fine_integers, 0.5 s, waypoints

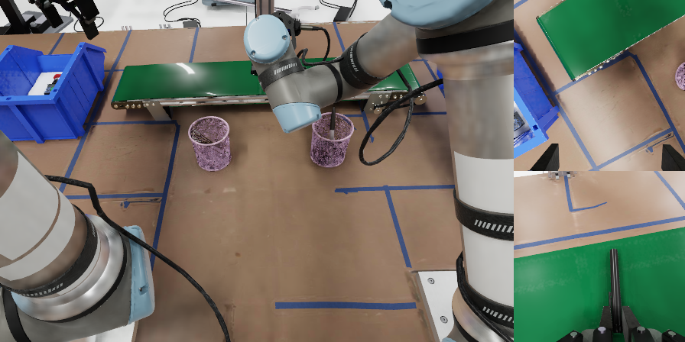R 607 -33 85, 66 -14 -73, -21 -98 0, 12. L 477 360 294, 4 -3 -100, -49 -87 0, 89. Camera -123 23 614, 63 1 -78, -1 -100 -3
60682,-3314,8530,28407,-3007,11123,1233,47726,36019,29355,30240,-7965,746,8860

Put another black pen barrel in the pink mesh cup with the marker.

48774,-9142,21529,30900,-3817,2379,26,47721,36017,29356,30243,-7961,746,8860
